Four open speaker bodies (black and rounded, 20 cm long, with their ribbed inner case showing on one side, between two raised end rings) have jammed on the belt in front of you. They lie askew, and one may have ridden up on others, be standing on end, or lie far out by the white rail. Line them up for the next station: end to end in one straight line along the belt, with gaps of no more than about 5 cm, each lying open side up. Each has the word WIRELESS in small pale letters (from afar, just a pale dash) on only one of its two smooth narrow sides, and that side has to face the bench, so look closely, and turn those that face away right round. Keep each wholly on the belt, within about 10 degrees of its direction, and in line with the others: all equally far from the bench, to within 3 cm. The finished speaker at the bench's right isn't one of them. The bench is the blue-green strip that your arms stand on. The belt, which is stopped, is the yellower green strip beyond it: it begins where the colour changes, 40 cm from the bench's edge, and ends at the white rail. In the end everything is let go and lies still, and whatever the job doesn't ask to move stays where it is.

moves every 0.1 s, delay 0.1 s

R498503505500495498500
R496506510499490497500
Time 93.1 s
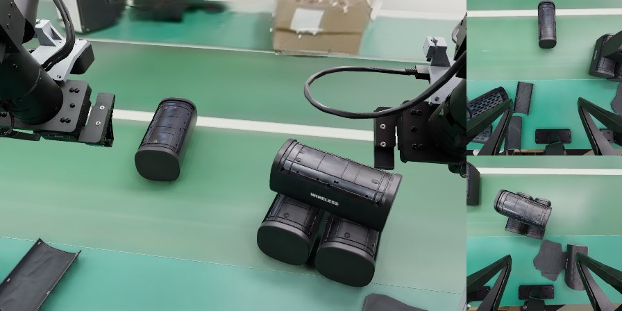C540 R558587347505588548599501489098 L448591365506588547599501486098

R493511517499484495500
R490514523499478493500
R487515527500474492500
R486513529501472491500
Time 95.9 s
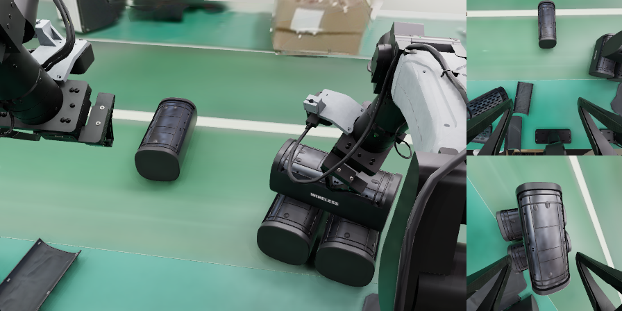C540 R545614379484591538556476580098 L448591365505588547599501486098

R492493506503495502500
R493493506503496502500
R495496504502498501500
R497498502
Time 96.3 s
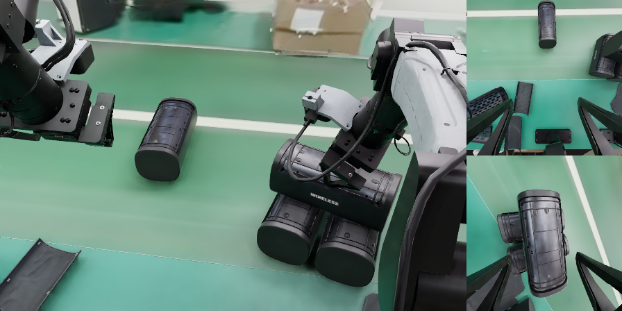C540 R544612380482590540553475581098 L448591365505588547599501486098

hold
hold
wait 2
R502510503497499499500
R503517506495498499500
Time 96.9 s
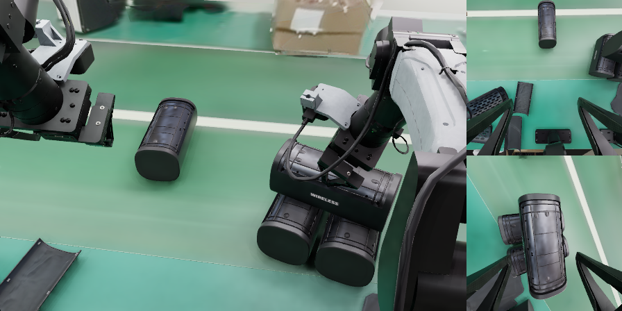C540 R543612381481590540553475581098 L448591365505588547599501486098

R503519506495497499500
R501519503495497499500
R501514501496498500500
R500512500496499500500
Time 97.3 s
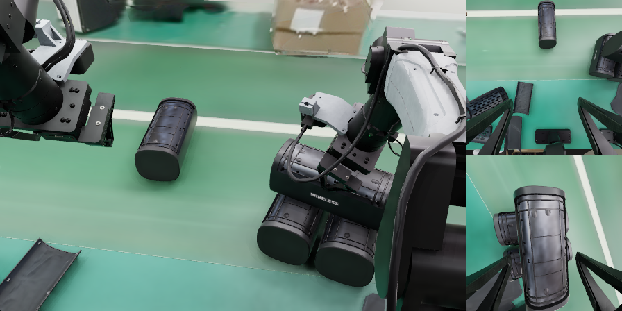C540 R544619383481592534551479584098 L448591365505588547599501486098

R500512500496499500500
R500509500
R500507500
R499507500498499500500
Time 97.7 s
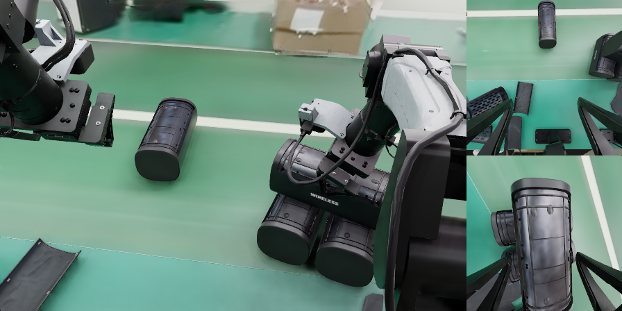C540 R544622383480593532550482584098 L448591365505588547599501486098

R499510500497499500500
R499510499496499500500
R499507498497499500500
R499503498
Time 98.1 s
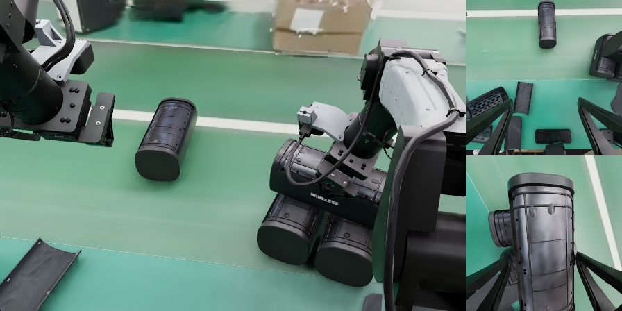C540 R544624384480593530550484585098 L448591365505588547599501486098

R499501497
R499500497
R500501497
R500501497
R500501496
R500501496
R500501496
R500501497
R500501497
R500501498
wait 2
R502503502498500500500
R503505505497500501500
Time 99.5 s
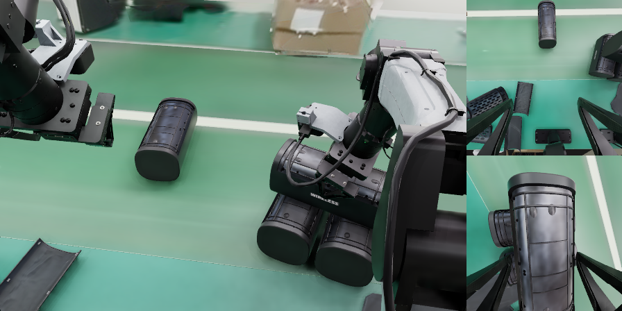C540 R543624384480593529549484586098 L448591365505588547599501486098

R503506506494500503500
R503508503491500504500
R502507499489500506500
R501507497489500507500
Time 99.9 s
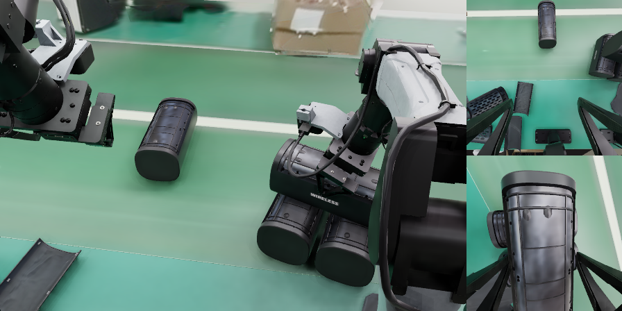C540 R543626386477595522548492587098 L448591365505588547599501486098

R501506496491501506500
R502504496494502505500
R503502495496502503461
R503501496497502502461
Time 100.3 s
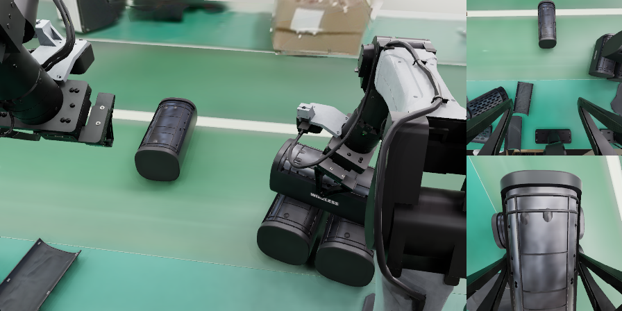C540 R542627386473595516548498588096 L448591365505588547599501486098

R504501496497502502463
R504501496498502502464
R503501496498502502464
R501493496500502502490
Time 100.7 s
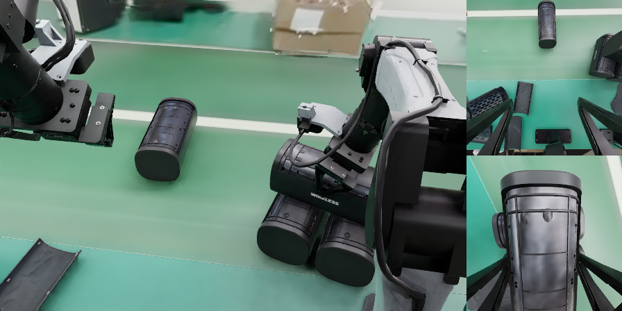C540 R543627386473595516548499588096 L448591365505588547599501486098

R500485497502503501490
R486470497505503501490
R472455498509504501490
R474455498509504501490
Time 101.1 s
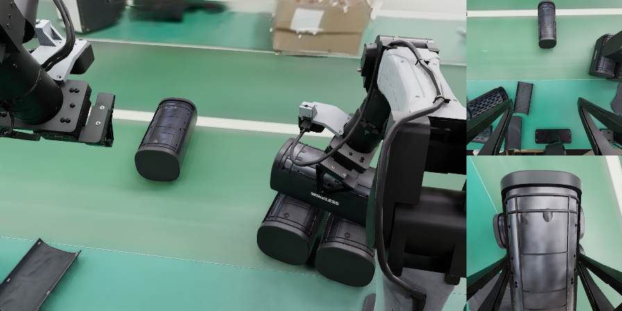C540 R542627385472595515551502586096 L448591365505588547599501486098

R479456501511503500490
R488457504513502499490
R495458506514502499490
R496459507515501499490
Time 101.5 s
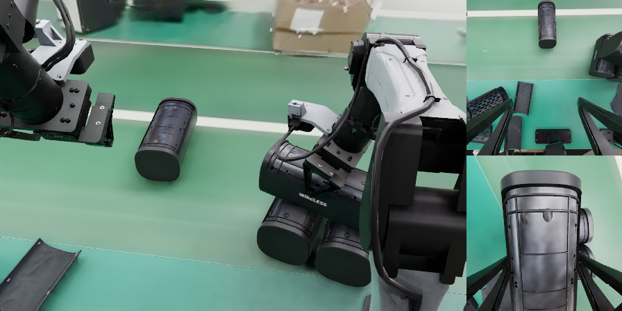C540 R538626384471595512552505585096 L448591365505588547599501486098

R496460507515501499490
R496462507514500499490
R496470506511500499490
R496483505507499499490
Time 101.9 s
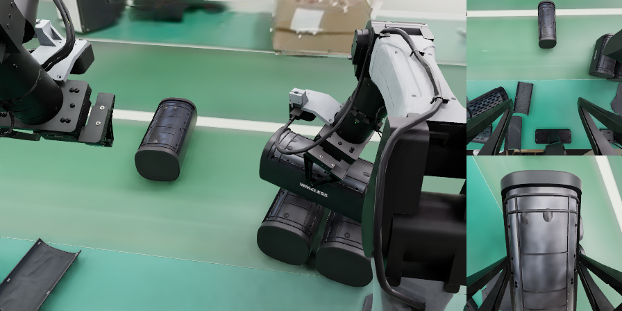C540 R537617385472594522553496585096 L448591365505588547599501486098

R497496503
R499504503
R501505503
R501505503
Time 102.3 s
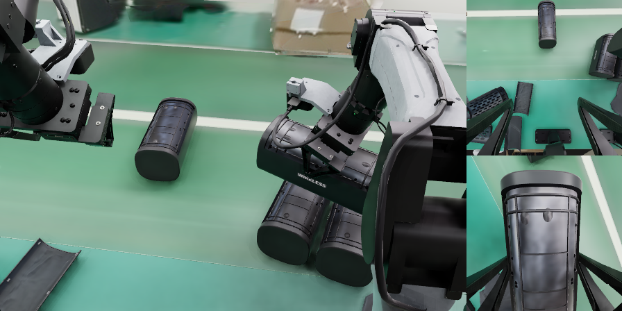C540 R536614385472593524552494585096 L448591365505588547599501486098

R501505503
R488498503500498500490
R475491503500496500490
R476491502499496500490
R469492502499495501490
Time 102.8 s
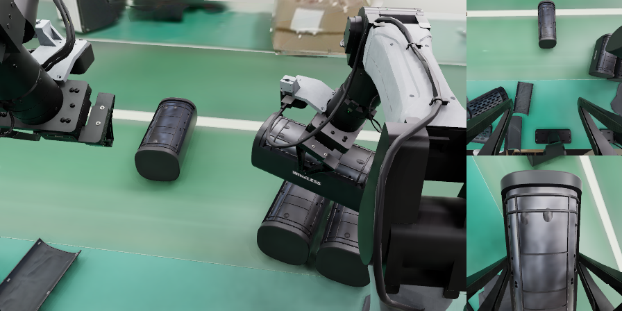C540 R531611386472592526549491587096 L448591365505588547599501486098

R467501499497495501490
R461506498495495501490
R468508499495496500490
R468508501496496500490
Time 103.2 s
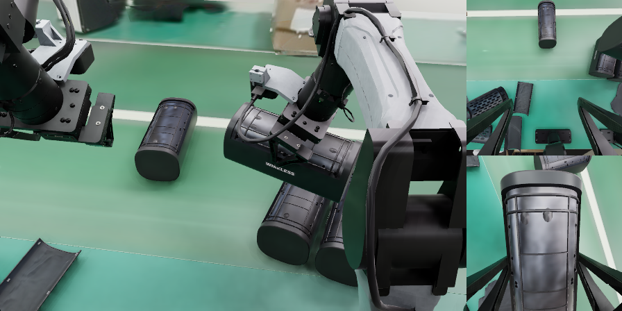C540 R517608386468592525542490590096 L448591365505588547599501486098

R468509503497496500490
R463510505497495500490
R469510505498496500490
R467510506498496500490
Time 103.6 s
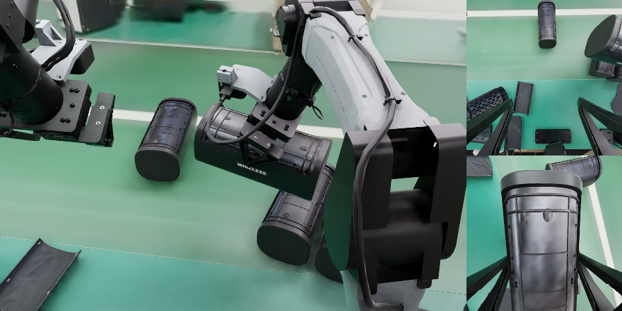C540 R507609386466591522536491593096 L448591365505588547599501486098

R467509507499496500490
R461509509500495500490
R468510508500496499490
R467510508500496500490
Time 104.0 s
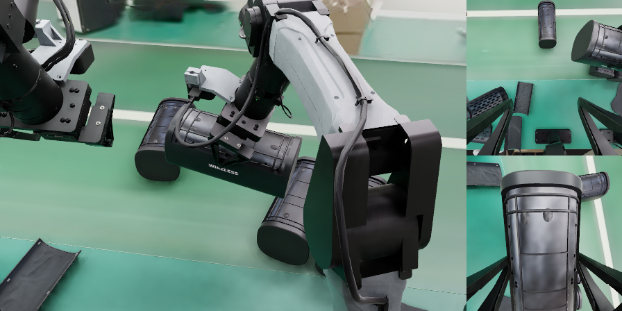C540 R494609385464591520529491595096 L448591365505588547599501486098

R466509511501496500490
R461509512501495500490
R468509510501496499490
R469519507499496499490
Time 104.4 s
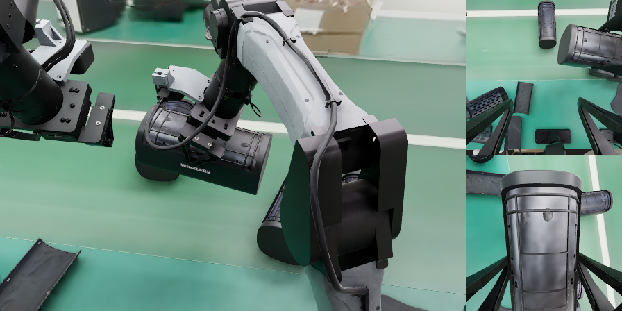C540 R483609387461590520524489597096 L448591365505588547599501486098

R471527506498497498490
R467533509498496498490
R474527511500497498490
R480533513500498498490
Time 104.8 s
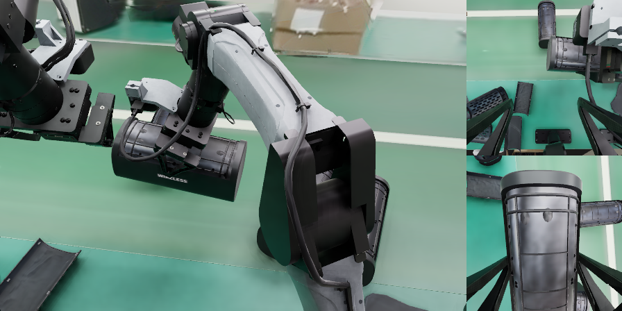C540 R474616385462591514518493598096 L448591365505588547599501486098

R488537513500500498490
R492547513499501497490
R495547510498501497490
R495547508497500496490
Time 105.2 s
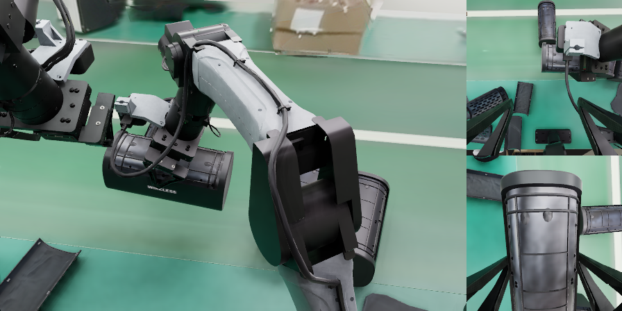C540 R472624386463592512517494598096 L448591365505588547599501486098

R494543509498500497490
R495544509498500497490
R497545506497500496490
R498540505497500496490
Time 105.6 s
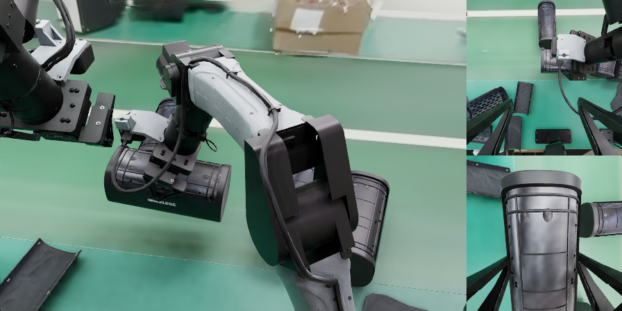C540 R470631387463592511517495598096 L448591365505588547599501486098

R499536504497500496490
R499532504497500497490
R499531503497499496490
R500532502496499496490
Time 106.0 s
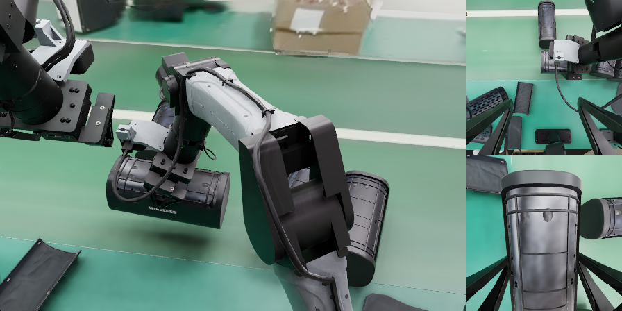C540 R470635388464593511516495599096 L448591365505588547599501486098

R501533501495499496490
R501532500496499496490
R501530500496499496490
R501526500497499496490
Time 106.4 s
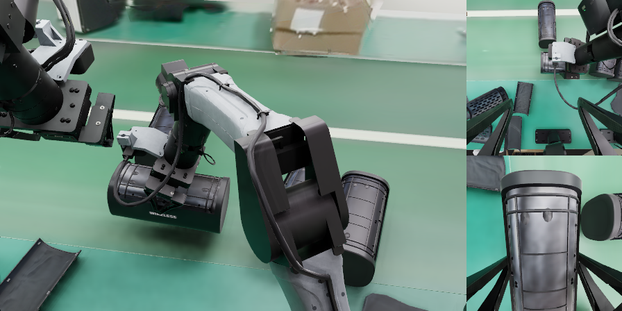C540 R470639388465593509516497599096 L448591365505588547599501486098

R501525500497499496490
R501524500497499497490
R501523500497499497490
R502522500497499497490
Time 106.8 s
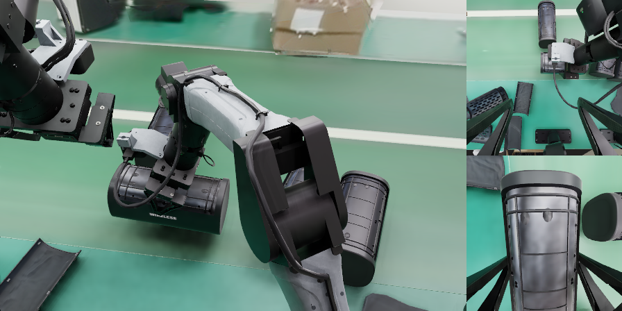C540 R470639389465593509516497599096 L448591365505588547599501486098

R502522499497499497490
R502520499497499497490
R502514498498499497490
R502506499
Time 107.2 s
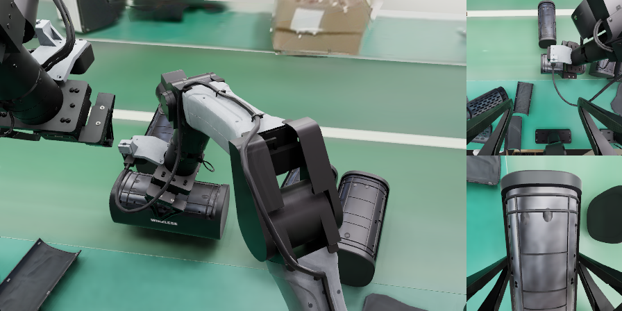C540 R470645389467594506516500599096 L448591365505588547599501486098

hold
R500498499
R500498499
R500503499
